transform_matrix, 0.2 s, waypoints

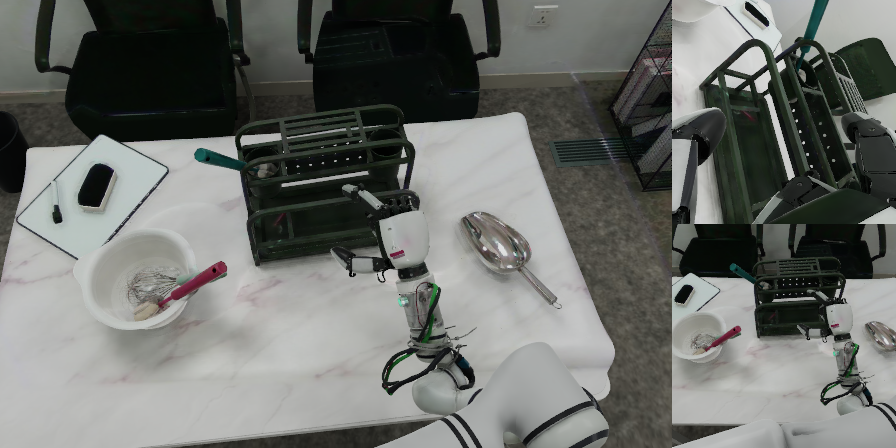R 360 -232 246, 91 -16 -37, 18 -66 73, 92, tips 39 36 158, 39 153 170, 8 89 98, -11 88 90, -30 88 85. Camera 135 215 1081, 25 -45 -86, -88 -48 0
matrix: 0.364 0.179 0.914 0.360 0.734 -0.659 -0.163 -0.232 0.573 0.731 -0.371 0.246; gripper: 0.092; thumb: 0.039 0.036 0.158; index: 0.039 0.153 0.170; middle: 0.008 0.089 0.098; ring: -0.011 0.088 0.090; little: -0.030 0.088 0.085

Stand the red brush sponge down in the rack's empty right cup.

matrix: 0.479 0.259 0.839 0.401 0.766 -0.590 -0.255 -0.186 0.429 0.765 -0.481 0.234; gripper: 0.074; thumb: 0.039 0.040 0.159; index: 0.037 0.148 0.171
